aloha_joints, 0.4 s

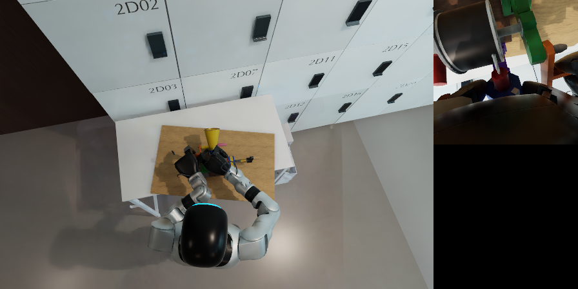R joints -41 -29 63 15 -92 15 -27, 366 16 120, 78 18 -61, -6 98 21, 41, tips -28 59 137, -29 108 128, -55 42 57. L joints -24 1 -41 -7 44 88 30, 342 87 114, 66 -26 -70, 71 52 47, 15, tips 25 70 127, 29 94 125, 56 43 50. Camera -14 -21 1181, 36 2 -93, 8 -100 1
[-0.420, 0.026, -0.714, -0.124, 0.763, 1.542, 0.520, 0.16, 0.025, 0.070, 0.127, 0.029, 0.094, 0.125, 0.056, 0.043, 0.050, -0.717, -0.508, 1.103, 0.263, -1.614, 0.266, -0.469, 0.43, -0.028, 0.059, 0.137, -0.029, 0.108, 0.128, -0.055, 0.042, 0.057]

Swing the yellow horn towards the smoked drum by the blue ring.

[-0.416, 0.021, -0.703, -0.115, 0.769, 1.539, 0.540, 0.00, 0.025, 0.070, 0.127, 0.029, 0.094, 0.125, 0.056, 0.043, 0.050, -0.717, -0.508, 1.103, 0.262, -1.614, 0.265, -0.469, 0.00, -0.028, 0.059, 0.137, -0.029, 0.108, 0.128, -0.055, 0.042, 0.057]
